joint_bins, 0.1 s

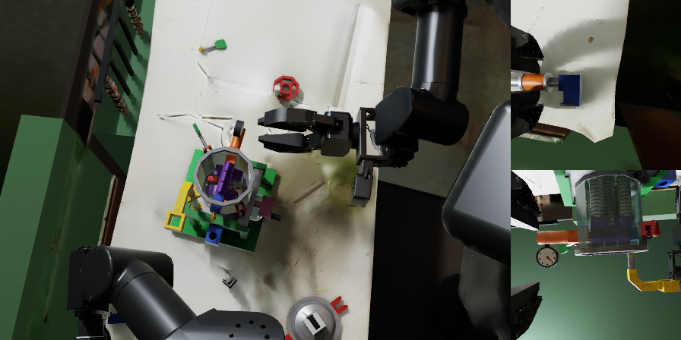R joints 133 -124 -74 -144 -6 79 -67, 387 -148 196, 98 20 -2, 3 -5 100, 62. L joints 95 171 55 -41 -131 -39 49, 575 185 19, 0 0 -100, 96 28 0, 20. Camera 304 198 1105, 8 -29 -96, -97 -26 0

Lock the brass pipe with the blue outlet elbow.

128 128 128 128 128 128 128 195 127 127 128 126 128 127 128 19
